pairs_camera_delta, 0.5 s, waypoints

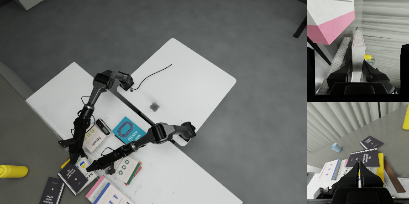R -431 322 906, -25 96 8, -75 -25 61, 0. L -360 381 958, -89 45 -2, -13 -28 -95, 22. Camera 1181, 0 -39 -92

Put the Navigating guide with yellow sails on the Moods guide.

R: position x=-1 y=+14 z=+24 rotation rx=+3.5 ry=-1.7 rz=-2.4 | L: position x=+0 y=+0 z=-4 rotation rx=-0.6 ry=-0.7 rz=+0.2 grip=-22
